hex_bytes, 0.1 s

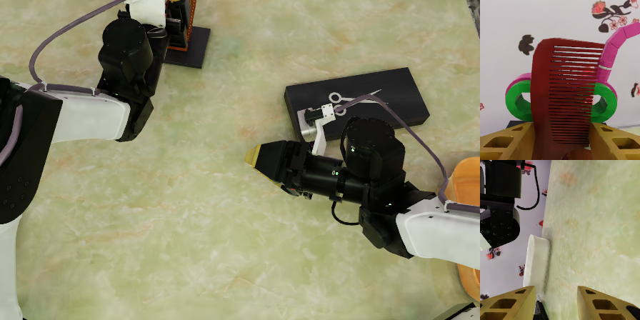R 46 590 273, -89 30 34, 36 92 14, 29. L -106 524 557, 16 -9 98, 99 -2 -17, 38. Camera 707, 3 91 42, 100 -4 0

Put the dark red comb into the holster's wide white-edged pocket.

800800800800800800AE67FE809802800800800FFF
